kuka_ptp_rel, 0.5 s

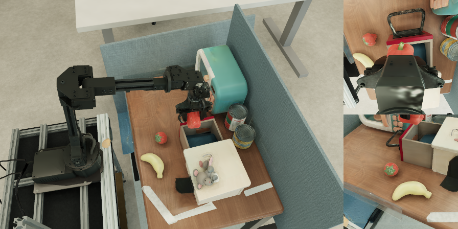R joints 3 10 -1 4 80 -83, 341 25 151, 1 0 -100, 100 -6 1, 42. Camera 205 -381 801, 10 54 -83, 98 -17 0

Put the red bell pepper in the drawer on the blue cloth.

PTP_REL {A1 -3.70, A2 5.59, A3 4.87, A4 0.32, A5 -10.12, A6 -11.73}
GRIP(27.8)
